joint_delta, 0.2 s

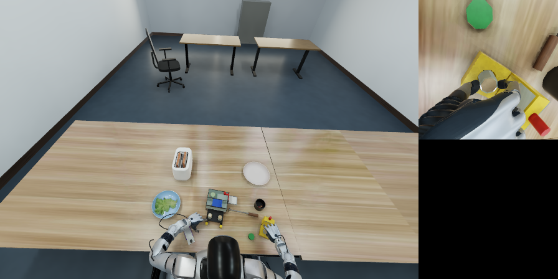R joints 25 -63 2 12 -48 -19 -20, 216 -317 40, 21 5 -98, 95 24 22, 24, tips 6 79 134, 7 117 134, -5 80 89, -20 82 88, -33 86 82. L joints -15 51 -39 9 30 -28 -10, 224 97 18, -29 -38 -88, 78 -63 1, 69, tips -11 59 136, -14 146 129, 7 81 87, 20 83 85, 34 87 79. Camera -50 65 1147, 68 1 -74, 6 -100 3

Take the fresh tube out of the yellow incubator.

R521483474474526498518486r500500500 L500500500500500500500503i500500500
